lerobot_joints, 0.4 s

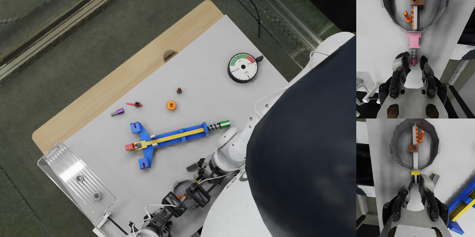R joints -44 -61 -19 -95 -61 -2 36, 144 21 18, -3 46 -89, 99 11 3, 16. L joints 51 -34 18 -105 68 2 -26, 121 199 15, 6 -31 -95, -99 -14 -1, 26. Camera 189 84 1082, 14 -12 -98, -63 -78 0
{"right_j1.pos": -43.7, "right_j2.pos": -61.2, "right_j3.pos": -19.3, "right_j4.pos": -95.5, "right_j5.pos": -61.5, "right_j6.pos": -2.4, "right_j7.pos": 35.8, "right_grip.pos": 13, "left_j1.pos": 50.6, "left_j2.pos": -33.6, "left_j3.pos": 17.9, "left_j4.pos": -104.6, "left_j5.pos": 67.8, "left_j6.pos": 2.0, "left_j7.pos": -25.9, "left_grip.pos": 22}

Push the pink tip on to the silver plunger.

{"right_j1.pos": -40.5, "right_j2.pos": -56.1, "right_j3.pos": -16.8, "right_j4.pos": -106.2, "right_j5.pos": -58.0, "right_j6.pos": -0.2, "right_j7.pos": 42.6, "right_grip.pos": 0, "left_j1.pos": 48.5, "left_j2.pos": -23.7, "left_j3.pos": 17.1, "left_j4.pos": -110.0, "left_j5.pos": 67.3, "left_j6.pos": 0.0, "left_j7.pos": -16.9, "left_grip.pos": 22}
